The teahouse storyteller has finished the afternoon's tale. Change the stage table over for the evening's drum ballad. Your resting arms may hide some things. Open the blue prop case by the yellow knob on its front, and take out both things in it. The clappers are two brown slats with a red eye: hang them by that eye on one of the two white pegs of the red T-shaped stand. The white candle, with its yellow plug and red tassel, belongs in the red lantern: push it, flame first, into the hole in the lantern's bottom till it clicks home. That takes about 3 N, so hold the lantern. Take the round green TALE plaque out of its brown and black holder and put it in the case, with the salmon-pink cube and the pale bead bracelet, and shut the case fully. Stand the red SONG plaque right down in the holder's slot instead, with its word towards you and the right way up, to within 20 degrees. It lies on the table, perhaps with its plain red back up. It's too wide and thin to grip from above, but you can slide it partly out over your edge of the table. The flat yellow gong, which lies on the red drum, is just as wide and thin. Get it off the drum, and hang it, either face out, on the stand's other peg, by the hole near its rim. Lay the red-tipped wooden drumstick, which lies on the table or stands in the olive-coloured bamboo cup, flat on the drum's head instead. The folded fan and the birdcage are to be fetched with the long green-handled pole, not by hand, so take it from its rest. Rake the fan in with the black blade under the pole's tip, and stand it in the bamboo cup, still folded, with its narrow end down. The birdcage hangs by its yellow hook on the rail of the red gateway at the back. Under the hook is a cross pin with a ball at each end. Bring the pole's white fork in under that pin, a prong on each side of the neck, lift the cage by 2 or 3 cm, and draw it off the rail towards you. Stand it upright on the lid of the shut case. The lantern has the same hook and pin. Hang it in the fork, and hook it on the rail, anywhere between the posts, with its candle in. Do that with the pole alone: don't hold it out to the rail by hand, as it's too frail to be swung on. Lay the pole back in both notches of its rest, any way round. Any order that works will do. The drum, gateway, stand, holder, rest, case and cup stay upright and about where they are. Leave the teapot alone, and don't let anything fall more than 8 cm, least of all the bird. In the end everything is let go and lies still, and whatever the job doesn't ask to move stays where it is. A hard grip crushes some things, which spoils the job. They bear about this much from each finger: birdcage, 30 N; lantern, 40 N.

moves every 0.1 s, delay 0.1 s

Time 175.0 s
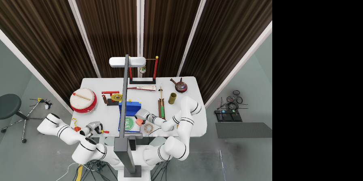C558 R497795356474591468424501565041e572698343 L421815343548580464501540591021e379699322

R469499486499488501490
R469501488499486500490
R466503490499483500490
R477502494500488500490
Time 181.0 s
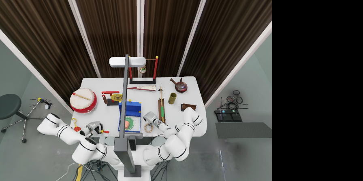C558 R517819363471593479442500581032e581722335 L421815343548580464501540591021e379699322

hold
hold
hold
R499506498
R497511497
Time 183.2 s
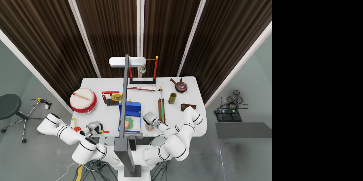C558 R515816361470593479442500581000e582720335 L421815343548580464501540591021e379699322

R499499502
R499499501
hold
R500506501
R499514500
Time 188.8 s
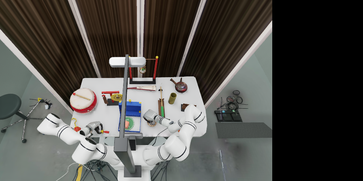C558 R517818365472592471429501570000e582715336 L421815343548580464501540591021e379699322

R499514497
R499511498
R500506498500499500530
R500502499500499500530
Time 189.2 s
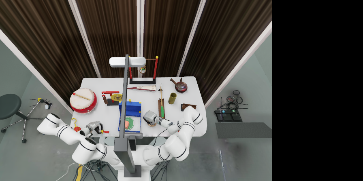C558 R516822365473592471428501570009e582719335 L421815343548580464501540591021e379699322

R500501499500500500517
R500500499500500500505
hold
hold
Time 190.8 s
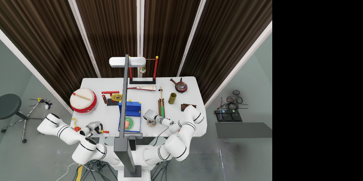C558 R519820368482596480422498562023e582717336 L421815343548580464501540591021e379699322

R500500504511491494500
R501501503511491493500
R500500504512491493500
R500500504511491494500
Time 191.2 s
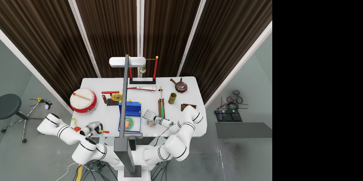C558 R519820370494600496413497550023e581718336 L421815343548580464501540591021e379699322

R500501502506495497500
R500501500
hold
hold
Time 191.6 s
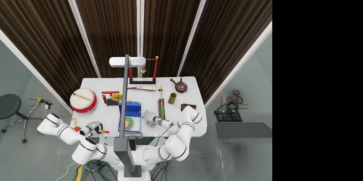C558 R519820371497600501411496546023e580719336 L421815343548580464501540591021e379699322

hold
R500504499
R500506499
R500505499
R500505500
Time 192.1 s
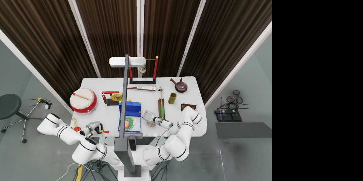C558 R519821370497600501411497546023e580721336 L421815343548580464501540591021e379699322

R499507500
R500506499
R500506499
R500507500
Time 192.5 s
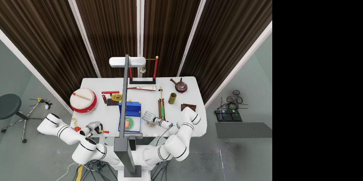C558 R519824370497600501411497546023e580723336 L421815343548580464501540591021e379699322

R499505500
R499503499
R500503500
R500504500
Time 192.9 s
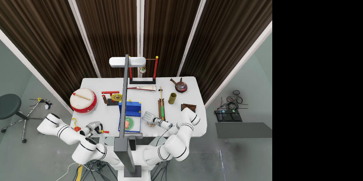C558 R519825370497600501411496546023e579724335 L421815343548580464501540591021e379699322

R500505500
R500505499
R500504499
R500503500
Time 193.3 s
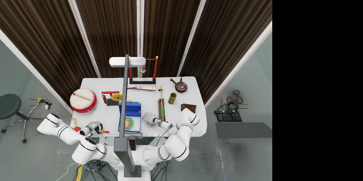C558 R519827370497600502411496546023e579725335 L421815343548580464501540591021e379699322

R500502500
R500500500
hold
hold
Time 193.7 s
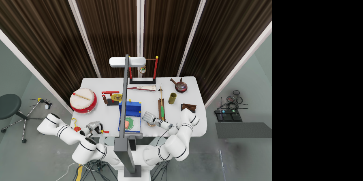C558 R519827371496600501411496546023e578726335 L421815343548580464501540591021e379699322

hold
hold
R500500500500500500473
R500500500500500500473
R500500501501500500494
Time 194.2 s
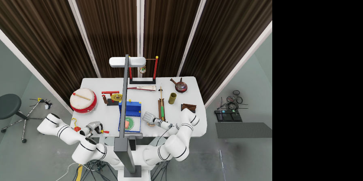C558 R519827370497600501411497546012e578726335 L421815343548580464501540591021e379699322

R500500501501500501494
R500500500500500501494
R495487498
R490475497
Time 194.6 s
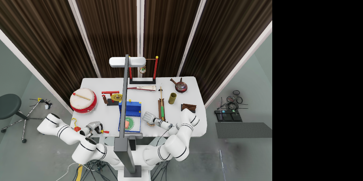C558 R518825369497600501411497545012e579724335 L421815343548580464501540591021e379699322

R488468500
R490469500500501499494
R495482500
R498494502
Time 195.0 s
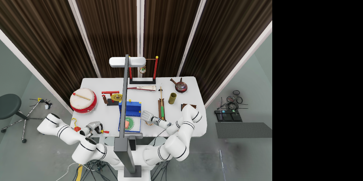C558 R514814369497600501411497546012e580717338 L421815343548580464501540591021e379699322

R501500502
hold
hold
R491494492
R481488482500499501494
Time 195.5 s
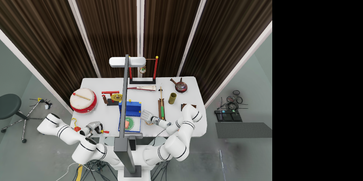C558 R513814368499600502411498546012e579716338 L421815343548580464501540591021e379699322

R474484476
R484491487
R481493490
R474491490501499500494
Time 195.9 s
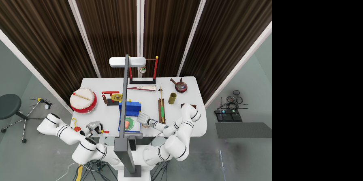C558 R505809362498600502411497545012e576716340 L421815343548580464501540591021e379699322

R466489485
R470498500
R471507514
R472509521500499501494
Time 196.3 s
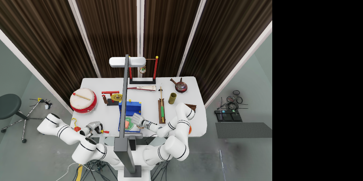C558 R493808362497600502410497544012e569719342 L421815343548580464501540591021e379699322

R473512520
R478514521
R482514519
R486510513
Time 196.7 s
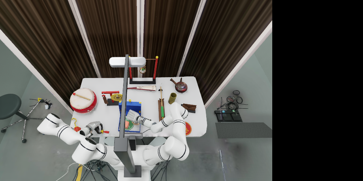C558 R484814371496600502410496543012e561722344 L421815343548580464501540591021e379699322

R491511506
R495513502
R497514501
R499509500
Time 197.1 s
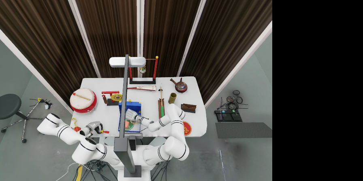C558 R481818373496600502410496543012e558725343 L421815343548580464501540591021e379699322

R500507499
R500508499
R500509499
R500508498
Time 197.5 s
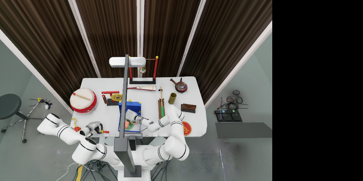C558 R481821373496600502410496543012e557728342 L421815343548580464501540591021e379699322

R501508499
R500509499
R500506499
R500502498500499500524
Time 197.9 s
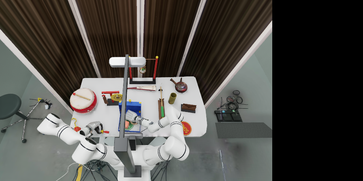C558 R481824373496600502410496543012e557730342 L421815343548580464501540591021e379699322

R501501499500499500524
R501501500500500500511
R501501500500500500505
hold
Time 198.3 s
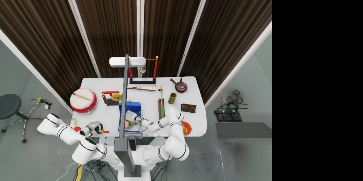C558 R481824373496600502409496542023e557730342 L421815343548580464501540591021e378698321

hold
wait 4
R503483497 L512485508501501493490
R506466494 L524471516502501486490
R505466494498502504500 L524470518503502487490
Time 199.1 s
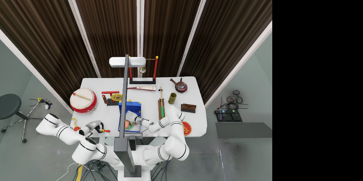C558 R482818370496600501409496541023e560727342 L426809347557575466505539592021e377696319

R502476492496502508500 L520475514502501489490
R501484490496501508500 L517479512502501490490
R500484489496501509505 L517479512502501490490
R499484486494502512505 L519477512502501489490
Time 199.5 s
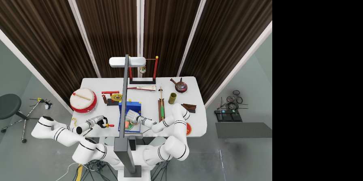C558 R483810365484599494411488544024e567723342 L435799352569565467512535593021e375692314

R500486487495502511500 L517478512502502491490
R500486486495502511505 L516479512502502491490
R499484484494502512505 L519477513502501489490
R500485485495501511500 L517480511502501491490
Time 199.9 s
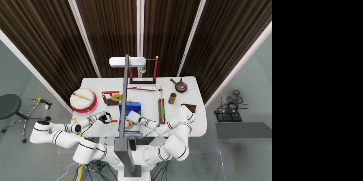C558 R482804359466593486416477548026e574725338 L443788358578553468518531593021e372693308

R500486486495501511505 L518480511502502491490e498508495
R500486486495502512505 L520478513502502489490
R500487487496502511500 L518481511504503492490
R500487489495501510500 L519480511504503492490
